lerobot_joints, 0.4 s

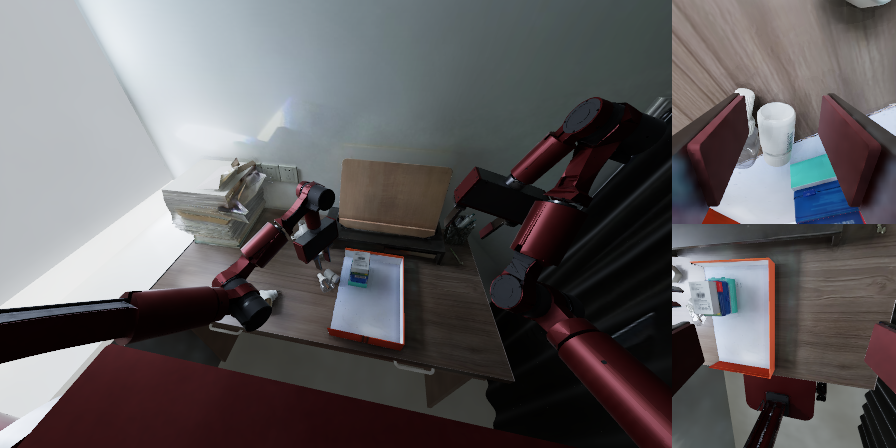R joints 166 -100 -72 -75 -9 142 -3, 573 -238 310, 11 25 -96, -1 -97 -26, 92. L joints -130 -109 115 -67 -14 110 -97, 594 150 54, -8 -16 -98, 88 -48 0, 40. Torso joints 547. Base. Head 10 42. Camera 94 11 704, 73 13 -67, 18 -98 0
{"right_j1.pos": 165.6, "right_j2.pos": -100.0, "right_j3.pos": -72.1, "right_j4.pos": -75.2, "right_j5.pos": -9.0, "right_j6.pos": 142.1, "right_j7.pos": -2.6, "right_grip.pos": 100, "left_j1.pos": -130.1, "left_j2.pos": -109.1, "left_j3.pos": 115.3, "left_j4.pos": -67.2, "left_j5.pos": -13.8, "left_j6.pos": 109.7, "left_j7.pos": -97.5, "left_grip.pos": 43, "t1.pos": 547.1, "forward.pos": 0.0, "left.pos": 0.0, "turn_left.pos": 0.0, "pan.pos": 10.1, "tilt.pos": 41.9}

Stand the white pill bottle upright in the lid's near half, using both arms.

{"right_j1.pos": 165.6, "right_j2.pos": -100.0, "right_j3.pos": -72.1, "right_j4.pos": -75.2, "right_j5.pos": -9.0, "right_j6.pos": 142.1, "right_j7.pos": -2.6, "right_grip.pos": 100, "left_j1.pos": -130.7, "left_j2.pos": -109.1, "left_j3.pos": 115.3, "left_j4.pos": -63.2, "left_j5.pos": -13.7, "left_j6.pos": 106.0, "left_j7.pos": -96.8, "left_grip.pos": 43, "t1.pos": 547.1, "forward.pos": 0.0, "left.pos": 0.0, "turn_left.pos": 0.0, "pan.pos": 10.0, "tilt.pos": 41.9}
